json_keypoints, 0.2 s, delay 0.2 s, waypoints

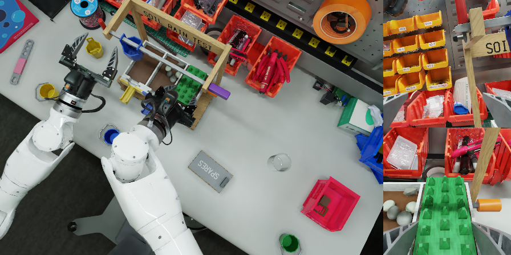R 686 29 150, 81 -3 -58, -4 -100 -1, 58. L 691 290 212, 98 0 18, 2 -99 -16, 81. Camera 488 -102 921, 16 8 -98, 47 -88 0
{"right": {"points": [588.6, 31.7, 219.5, 687.5, 67.5, 149.8, 684.6, -10.3, 149.3]}, "left": {"points": [573.1, 290.6, 190.7, 692.4, 240.1, 204.1, 689.9, 340.0, 220.4]}}

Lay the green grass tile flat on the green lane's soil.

{"right": {"points": [587.9, 32.1, 207.3, 686.5, 61.6, 137.5, 684.0, -3.7, 137.0]}}
